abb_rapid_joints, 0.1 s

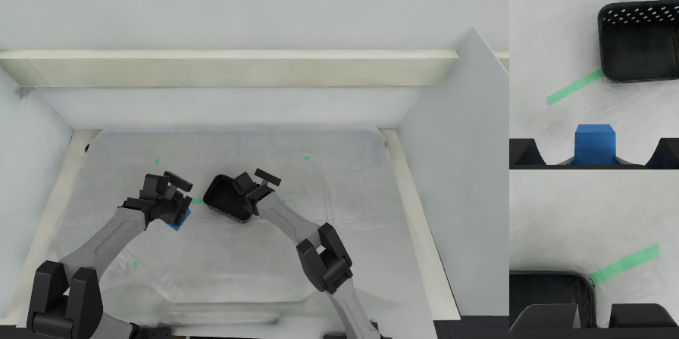R joints 38 142 113 -42 19 60, 426 -6 62, 44 -7 -90, -40 -91 -12, 4. L joints -8 100 64 -27 9 18, 365 253 129, 41 -22 -88, -47 -88 1, 37. Camera 79 -9 986, 49 0 -87, 3 -100 1
T_ROB_R: MoveAbsJ [38.2,142.2,112.8,-42.2,19.3,60.3], vmax, fine, tool0;
T_ROB_R: g_MoveTo 3.5;
T_ROB_L: MoveAbsJ [-8.3,100.3,64.0,-27.4,9.3,17.5], vmax, fine, tool0;
T_ROB_L: g_MoveTo 37.0;

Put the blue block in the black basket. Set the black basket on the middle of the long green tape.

T_ROB_R: MoveAbsJ [38.8,143.2,111.3,-40.5,20.8,62.0], vmax, fine, tool0;
T_ROB_R: g_MoveTo 0.0;
T_ROB_L: MoveAbsJ [-9.4,102.1,64.9,-27.7,7.7,14.4], vmax, fine, tool0;
T_ROB_L: g_MoveTo 0.0;
